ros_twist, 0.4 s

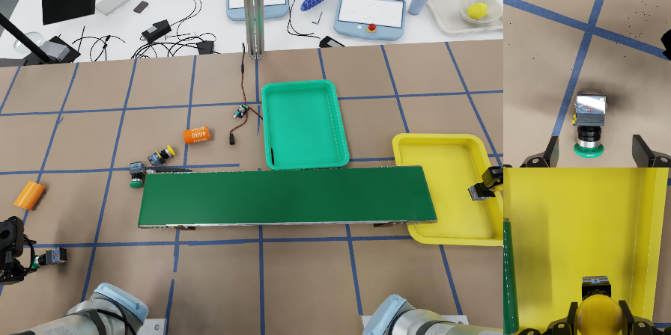R 416 -574 133, 0 0 -100, 1 -100 0, 40. L 269 594 82, 0 0 -100, -95 -32 0, 71. Camera 184 -18 792, 41 5 -91, -1 -100 -6

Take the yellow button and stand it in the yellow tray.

right_twist: {linear: {x: 0.000, y: 0.000, z: -0.036}, angular: {x: 0.00, y: 0.00, z: 0.00}}
right_gripper: {position: 0.000}
left_twist: {linear: {x: 0.008, y: -0.017, z: -0.034}, angular: {x: -0.01, y: -0.02, z: -0.04}}
left_gripper: {position: 0.071}
